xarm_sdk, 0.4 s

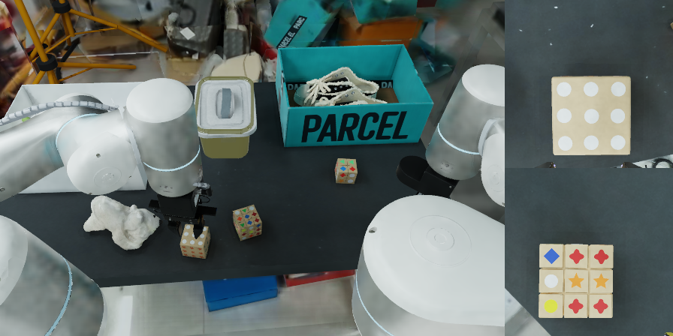R 519 -419 109, 0 0 -100, 74 -67 0, 84. L 503 101 111, 0 1 -100, -19 -98 -1, 33. Camera 47 -20 870, 64 -3 -77, -5 -100 0
right.set_servo_cartesian([519.4, -418.9, 109.1, -179.8, 0.0, 47.7])
right.set_gripper_position(850)
left.set_servo_cartesian([502.5, 100.9, 111.4, -179.6, 0.2, -10.9])
left.set_gripper_position(337)

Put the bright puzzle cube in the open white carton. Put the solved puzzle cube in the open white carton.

right.set_servo_cartesian([534.2, -400.5, 88.3, -179.9, 0.0, 47.8])
right.set_gripper_position(790)
left.set_servo_cartesian([522.1, 98.1, 88.8, -179.7, -0.1, -10.5])
left.set_gripper_position(823)
